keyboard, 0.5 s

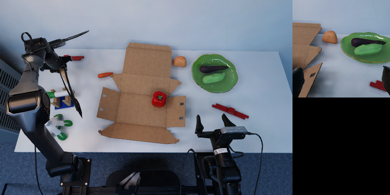R 284 697 186, -5 25 97, 100 0 5, 100. L -400 756 443, -4 99 15, -92 2 -39, 25. Camera 863, 2 93 36, 100 -2 0

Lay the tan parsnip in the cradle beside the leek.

L> a6 r34 s44 k2 e35 j7 x25
